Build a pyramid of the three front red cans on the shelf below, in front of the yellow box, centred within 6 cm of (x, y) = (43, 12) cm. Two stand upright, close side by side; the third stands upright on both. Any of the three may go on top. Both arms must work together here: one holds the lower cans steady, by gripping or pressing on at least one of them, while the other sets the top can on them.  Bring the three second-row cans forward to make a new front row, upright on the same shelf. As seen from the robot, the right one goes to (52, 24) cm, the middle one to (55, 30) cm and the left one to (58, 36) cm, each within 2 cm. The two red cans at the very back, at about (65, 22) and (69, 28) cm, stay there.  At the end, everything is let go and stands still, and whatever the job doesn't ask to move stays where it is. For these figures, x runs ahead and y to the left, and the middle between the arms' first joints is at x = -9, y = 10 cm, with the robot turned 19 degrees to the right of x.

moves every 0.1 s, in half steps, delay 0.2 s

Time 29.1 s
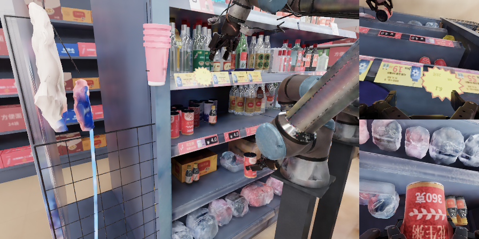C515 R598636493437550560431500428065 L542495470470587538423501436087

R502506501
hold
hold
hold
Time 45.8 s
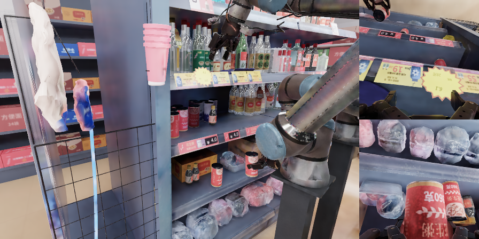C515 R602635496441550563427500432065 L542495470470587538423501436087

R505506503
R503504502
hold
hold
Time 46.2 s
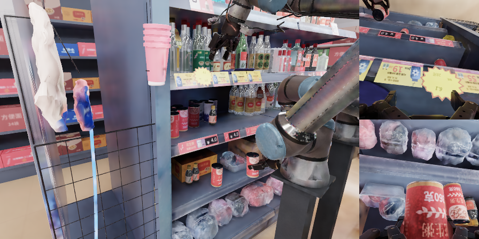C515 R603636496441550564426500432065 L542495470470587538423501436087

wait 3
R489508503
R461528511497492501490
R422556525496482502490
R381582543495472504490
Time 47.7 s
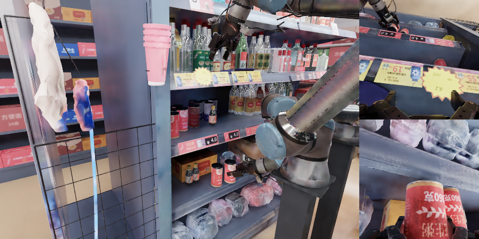C515 R573655511422543545450499414065 L542495470470587538423501436087

R491502507
R496500502
hold
hold
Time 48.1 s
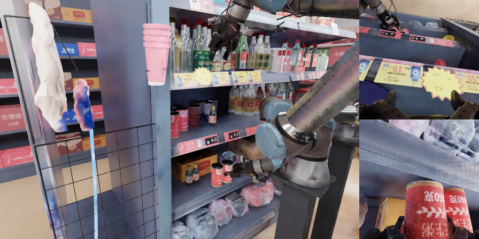C515 R571656513420541543453500412065 L542495470470587538423501436087

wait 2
R500504500499502502490
R499506502
R499510502
R500512500
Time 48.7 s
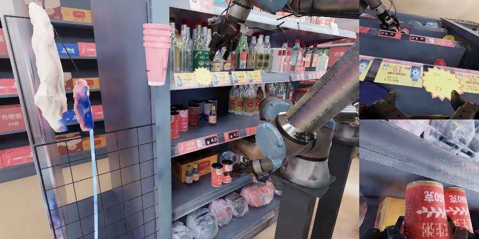C515 R570657513420541543453500412065 L542495470470587538423501436087

R500508500
R501506498
R501502498502500501514
R501502498502500501510
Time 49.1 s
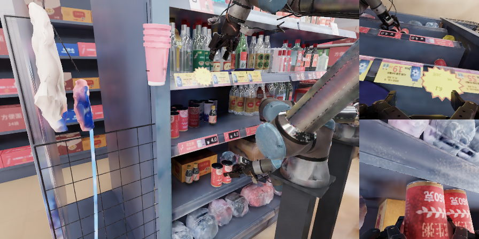C515 R570658514420541543452500412065 L542495470470587538423501436087

R500500500502500501510
R500500500500500500510
R514490492500500500509
R528482484
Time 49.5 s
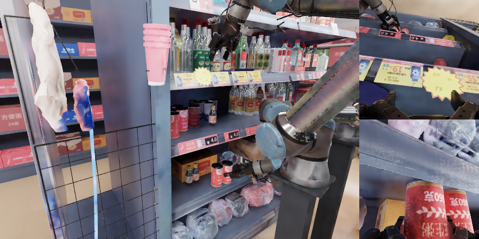C515 R570658514419540544452500412077 L542495470470587538423501436087

R547458468
R563436454498500499500
R562410432494502494513
R558390416492504490513
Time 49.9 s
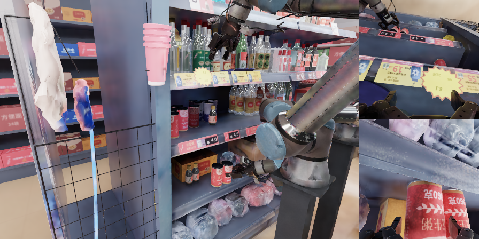C515 R574655511420540544452500412075 L542495470470587538423501436087

R538372402490504485513
R518360392488504481513
R508390416490504485500
R484388414490502485500
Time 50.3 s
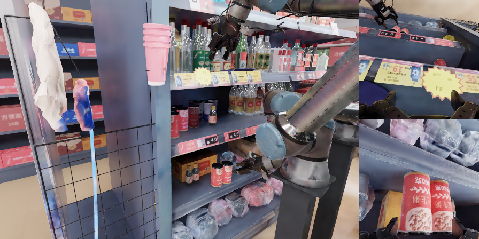C515 R580642501422545543451499413088 L542495470470587538423501436087

R465386414489502484500
R441378408490502482500
R422370404490502482500
R435398426492500486500
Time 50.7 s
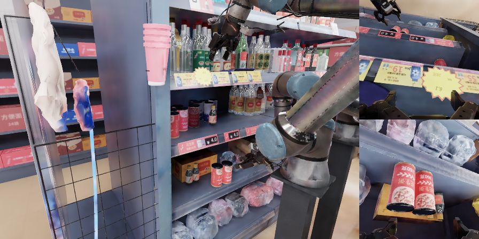C515 R577628490426552542450499413088 L542495470470587538423501436087

R425396427491500488500
R416394426491500488500
R402386422491502488500
R392376419491504488500
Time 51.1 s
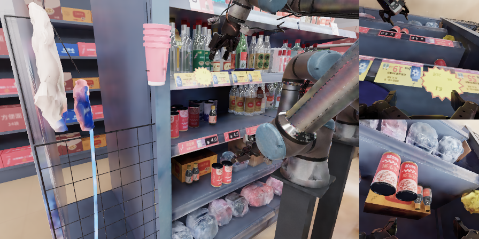C515 R568616480429559540450499413088 L542495470470587538423501436087

R416402438495504490500
R409398445495506492500
R402394450497508493500
R382388459498510496500
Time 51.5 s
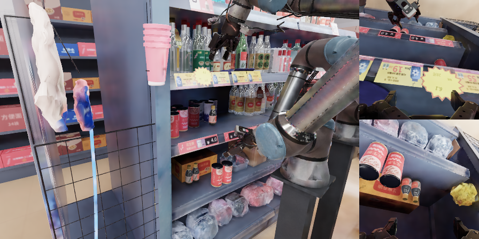C515 R557603472433563539449499414088 L542495470470587538423501436087

R366380466498514499500
R392406477500512500500
R385406485504516505500
R380406491507518509500
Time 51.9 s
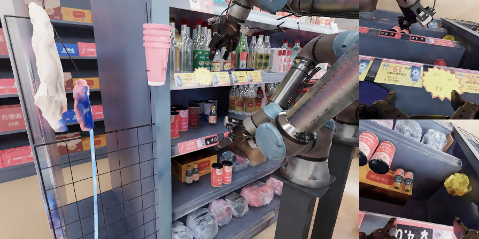C515 R542590467436564542445499417088 L542495470470587538423501436087

R365402488512524514500
R352398486516530519500
R384420486514526515500
R392422486517526518500
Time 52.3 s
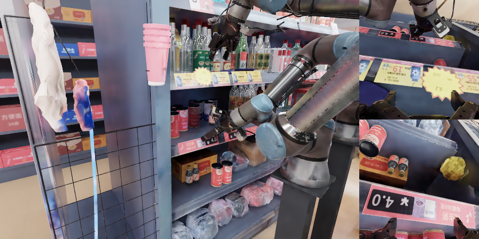C515 R527579465437560549438499421088 L542495470470587538423501436087

R396422486519528519500
R410428495517522515500
R422432505513518513500
R449452507509512508500
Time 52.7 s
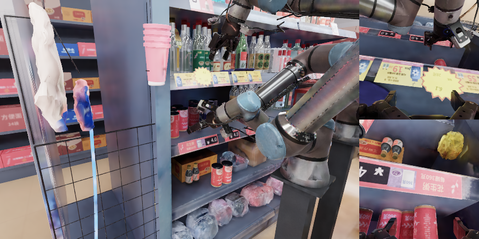C515 R513569464439551560430500429088 L542495470470587538423501436087

R470470508504508505500
R484484504
R492494502
R496498502
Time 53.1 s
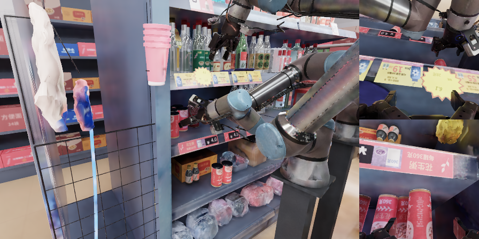C515 R507563464440547565426500432088 L542495470470587538423501436087

hold
hold
hold
hold
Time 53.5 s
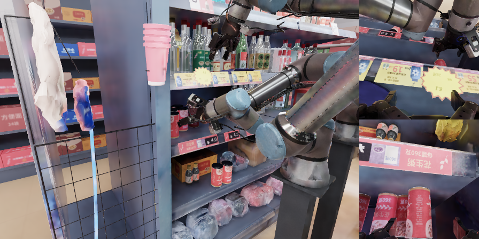C515 R507563465440547565426499433088 L542495470470587538423501436087

R488510512502502501500
R459532541505508503500
R426562579509514505500
R405590615512520507500
R405604634512524507500
R424594622510522506500
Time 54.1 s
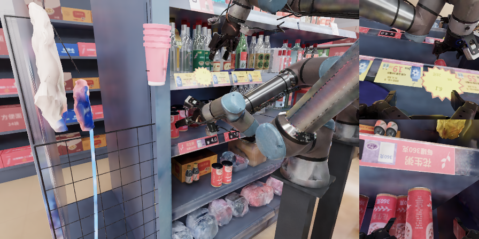C515 R501568470442544569423500436088 L542495470470587538423501436087

R451570589509516505500
R473544556505510503500
R487524529503506502500
R493510515
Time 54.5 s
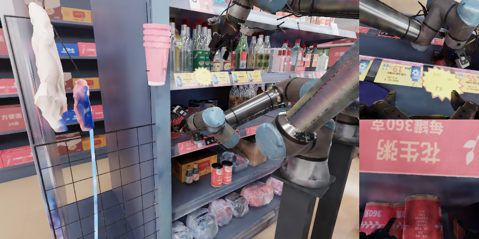C515 R492578484447540575418500442088 L542495470470587538423501436087

R496504507
hold
hold
hold
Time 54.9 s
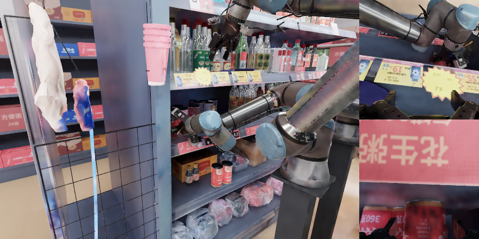C515 R491580486448539576417500444088 L542495470470587538423501436087

hold
hold
R501500498500498500460
R501498498500498500460
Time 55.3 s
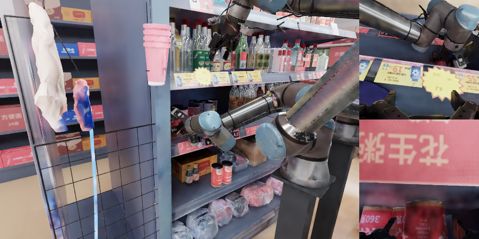C515 R491580486448539576417500444088 L542495470470587538423501436087

R501498498500498500460
hold
R500494500499500502460
R500494500499500502460
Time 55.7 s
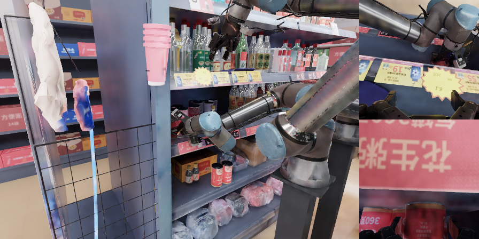C515 R491580486448539576418501443065 L542495470470587538423501436087

R500494500499500502460
R500496500500500500460
R501482498
R503468495
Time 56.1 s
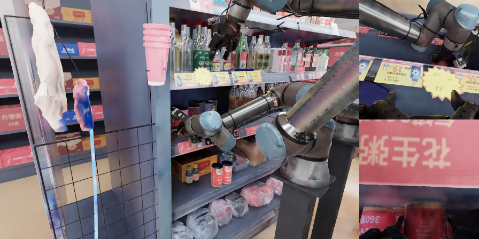C515 R491580486447539576418500443065 L542495470470587538423501436087

R503472495
R503478495
R503488495
R502496497
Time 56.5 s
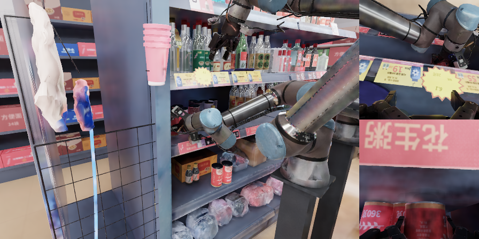C515 R492576485448539576418500443065 L542495470470587538423501436087

hold
hold
hold
hold
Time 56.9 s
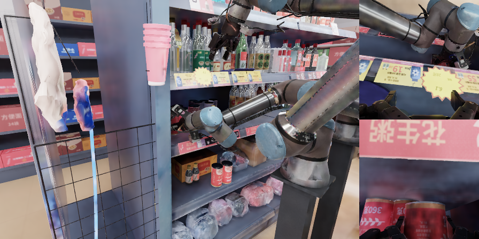C515 R492576485448539576418501443065 L542495470470587538423501436087

hold
R502500501
R507498500
R516496500497496501490
R528490500496492500490
R540486499496488500490
R556482501494486499490
R575478503494484499490
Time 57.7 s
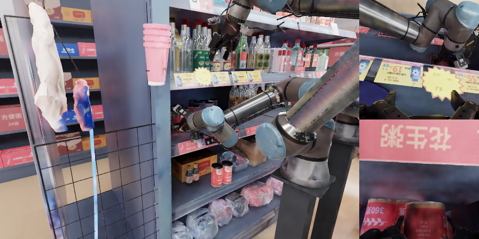C515 R494575485446540574419500441065 L542495470470587538423501436087

R594474503494482499490
R613470503496478500490
R632468502496476500490
R648466503496476500490
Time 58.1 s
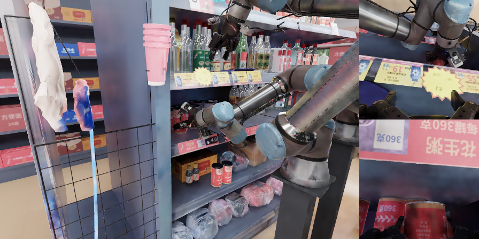C515 R503573485442542569423499436065 L542495470470587538423501436087

R661464504496476500490
R671464503497476501490
R676464503497476501490
R674466502497478501490
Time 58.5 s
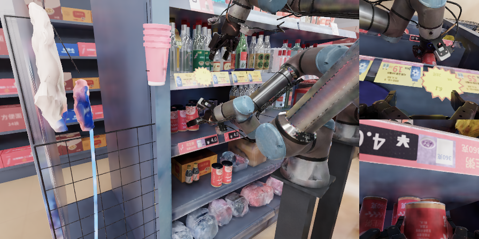C515 R521569485435543562430498429065 L542495470470587538423501436087

R664468503499480502490
R648472503499482502490
R623478502499486502490
R592484502499490502490
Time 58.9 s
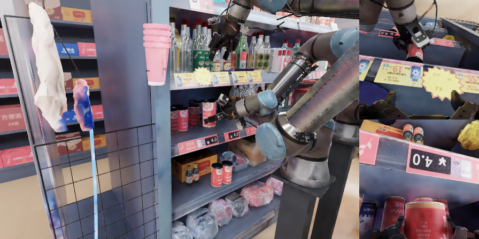C515 R542565485430544556437498423065 L542495470470587538423501436087

R560490501499492502490
R534494502
R518496501
R507496500
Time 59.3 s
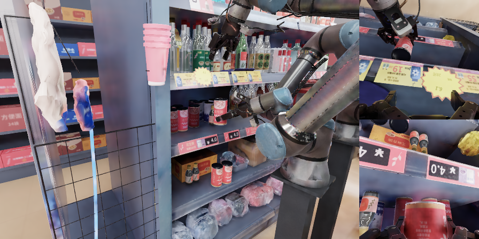C515 R552563485427544553440497420065 L542495470470587538423501436087

R503498499
hold
hold
R510524495
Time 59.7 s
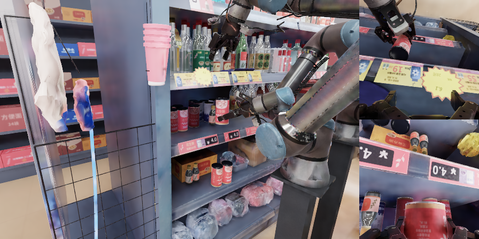C515 R553563485426543552441497419065 L542495470470587538423501436087

R544588477496500495490
R598674457495500490490
R667756440491500483490
R650722448493500484490
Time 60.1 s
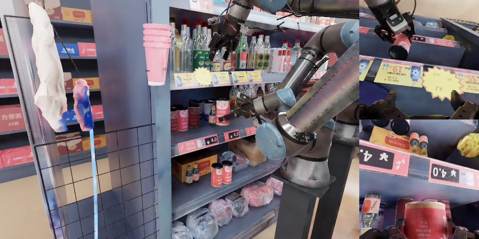C515 R556568484427544552441496419065 L542495470470587538423501436087

R618664463496500488490
R658678467495500485490
R708698469494500482490
R681668474495500485490
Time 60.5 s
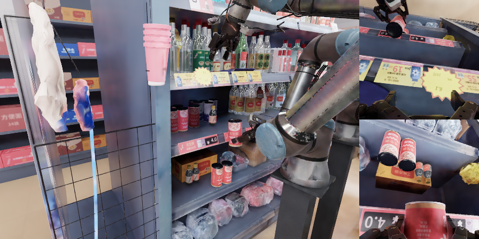C515 R573593478429550550441497419065 L542495470470587538423501436087

R714670482496500484490
R709644490496500484490
R682614495497502486490
R634578499499502490490
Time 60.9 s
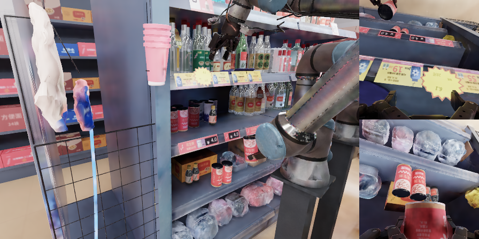C515 R597615475433556549441499419065 L542495470470587538423501436087

R583546501500502493490
R546526502
R522514502
R511508502
